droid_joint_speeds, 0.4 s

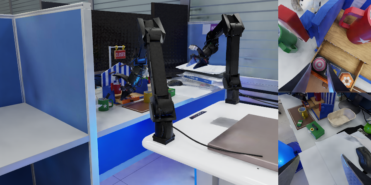R joints -40 90 68 -75 -54 -102, 285 -358 167, 43 66 -62, 84 -54 1, 87. L joints -36 115 81 -37 -28 -55, 399 111 44, 46 21 -86, 41 -91 0, 34. Camera -442 910 365, 65 -71 -25, -74 -68 0

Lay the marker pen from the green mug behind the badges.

[0.00, 0.00, 0.00, 0.00, 0.00, 0.00, 0.00, 0.02, -0.48, -0.72, 0.72, -0.04, 0.69, 0.62]
